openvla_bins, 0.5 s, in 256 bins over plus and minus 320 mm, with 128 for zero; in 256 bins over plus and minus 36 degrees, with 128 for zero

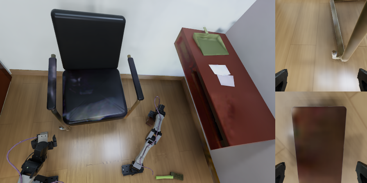R 168 279 1548, -18 34 92, 85 52 -2, 89. L -636 322 1012, -31 -44 84, 94 -3 33, 90. Camera 1460, 26 -48 -84

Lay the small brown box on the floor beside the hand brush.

125 133 136 127 128 128 255 128 128 128 128 128 128 255
